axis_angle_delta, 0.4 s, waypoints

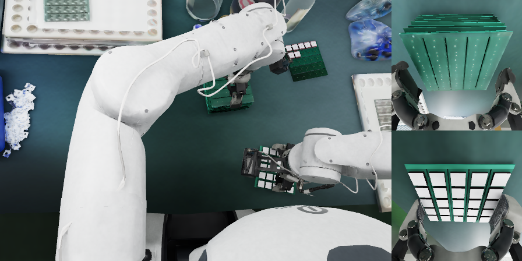R 229 -149 3, 0 0 -100, 98 -21 0, 106. L 448 -10 71, 0 0 -100, -99 -15 0, 120. Camera 139 193 859, 22 -14 -97, -3 -99 13

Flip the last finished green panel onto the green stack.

right position: 3.4 1.7 9.5; rotation: 0.76 0.46 -0.46 25.4; gripper: 9.2
left position: -1.9 0.4 7.1; rotation: -0.96 -0.21 -0.20 22.1; gripper: 12.0
